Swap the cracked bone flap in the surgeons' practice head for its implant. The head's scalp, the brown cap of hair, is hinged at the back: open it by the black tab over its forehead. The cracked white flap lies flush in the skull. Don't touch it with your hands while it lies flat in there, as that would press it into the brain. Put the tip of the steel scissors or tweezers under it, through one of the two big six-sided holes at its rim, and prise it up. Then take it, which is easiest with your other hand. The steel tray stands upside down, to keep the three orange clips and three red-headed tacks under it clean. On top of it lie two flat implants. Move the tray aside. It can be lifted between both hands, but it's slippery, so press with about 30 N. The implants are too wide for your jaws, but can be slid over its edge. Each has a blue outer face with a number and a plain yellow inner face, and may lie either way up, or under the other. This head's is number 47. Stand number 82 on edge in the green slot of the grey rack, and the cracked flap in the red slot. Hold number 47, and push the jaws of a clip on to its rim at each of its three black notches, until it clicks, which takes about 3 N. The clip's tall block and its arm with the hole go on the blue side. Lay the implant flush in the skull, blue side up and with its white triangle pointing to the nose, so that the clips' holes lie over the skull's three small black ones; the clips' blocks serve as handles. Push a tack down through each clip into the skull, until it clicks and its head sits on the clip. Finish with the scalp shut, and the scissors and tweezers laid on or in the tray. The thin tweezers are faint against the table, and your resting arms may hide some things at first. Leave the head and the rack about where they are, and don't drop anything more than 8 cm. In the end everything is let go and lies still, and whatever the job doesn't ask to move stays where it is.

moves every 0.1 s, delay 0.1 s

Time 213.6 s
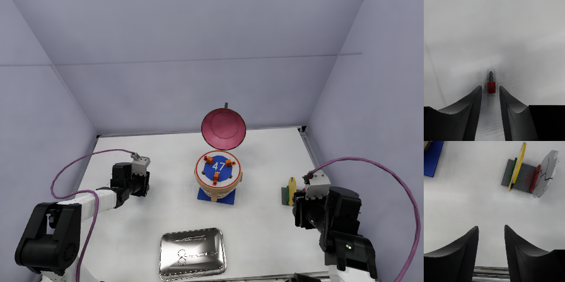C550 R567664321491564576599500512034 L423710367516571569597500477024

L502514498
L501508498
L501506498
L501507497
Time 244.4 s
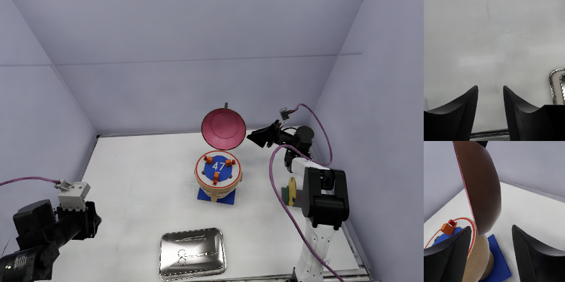C550 R538660400417491554544549576054 L405664314503564577600500495035

hold
R500506500
R500506500
R500506500
R500506500
R500506500
R500505500
R500506500
R500505500
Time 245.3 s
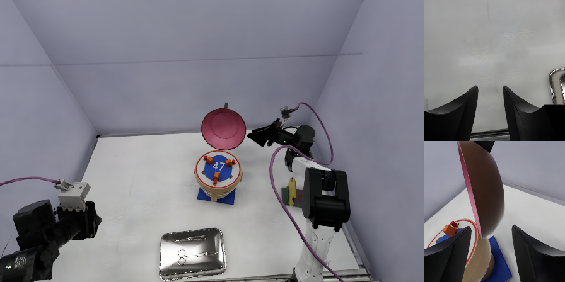C550 R538658400417490554544548576054 L405664314503564577600500495035

R500505500
R500504500
R500504500
R500504500
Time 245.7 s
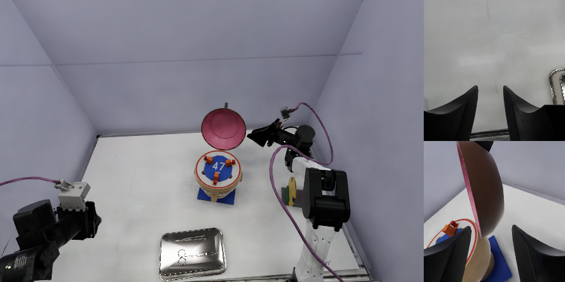C550 R538659400417491554544548576054 L405664314503564577600500495035

R491503506
R482503513498501501500
R475502518
R470500522
R467500523
R470501523
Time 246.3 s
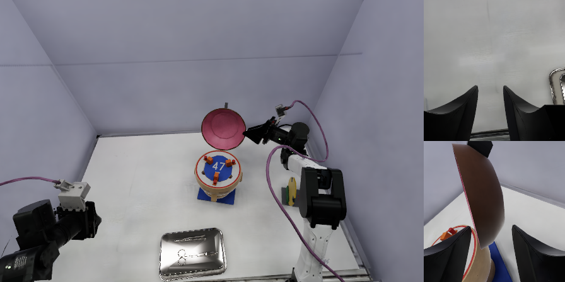C550 R532658404417491555545549575054 L405664314503564577600500495035

R473498516506498497500
R475494509513496494500
R480491497521494489500
R484489487527493487500
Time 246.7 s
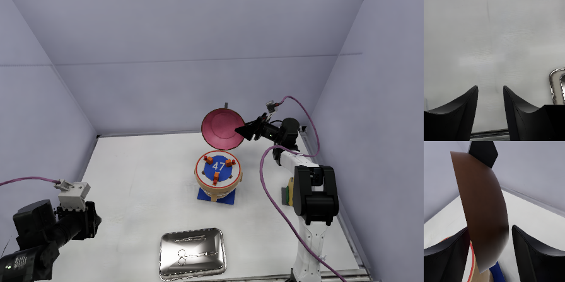C550 R525657407416490554545544578054 L405664314503564577600500495035

R486488480531492484500
R486486472533491483500
R485482467535490482500
R484475464537489481500
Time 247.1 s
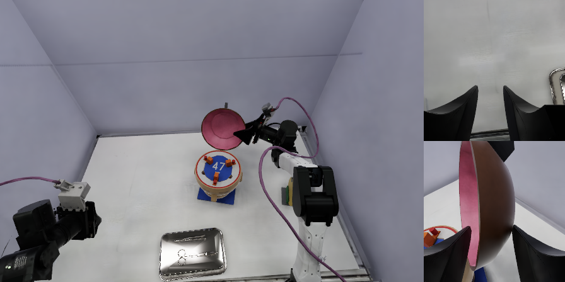C550 R524659405414490550547521586054 L405664314503564577600500495035

R481475460537488480500
R480478458537488479500
R479483458536489479500
R478489458535489478500
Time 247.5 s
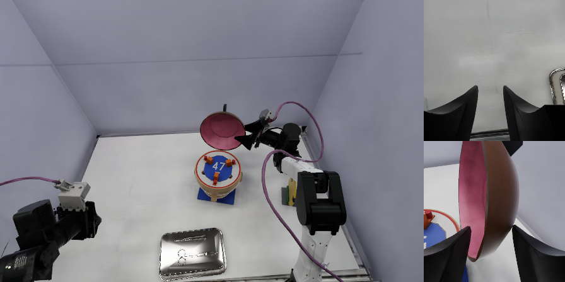C550 R524656398411492545546486588054 L405664314503564577600500495035

R478494459534490478504
R478498460533491478500
R478502461532492479505
R479504463531493479500
